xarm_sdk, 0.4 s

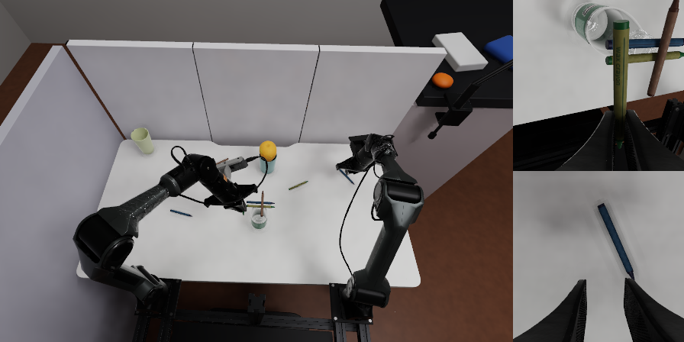R 452 -359 86, 14 7 -99, 21 -98 -4, 25. L 222 46 235, -9 -44 -89, 11 -90 43, 7. Camera -115 -3 1005, 52 1 -86, 3 -100 1
right.set_servo_cartesian([451.8, -358.9, 86.3, -177.9, -8.9, 11.7])
right.set_gripper_position(215)
left.set_servo_cartesian([221.6, 46.5, 234.7, 154.4, 7.3, 3.5])
left.set_gripper_position(57)

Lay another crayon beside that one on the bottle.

right.set_servo_cartesian([462.6, -374.3, 56.1, -179.5, -6.6, 22.3])
right.set_gripper_position(222)
left.set_servo_cartesian([228.3, 23.0, 222.5, 149.5, 5.8, -1.0])
left.set_gripper_position(0)
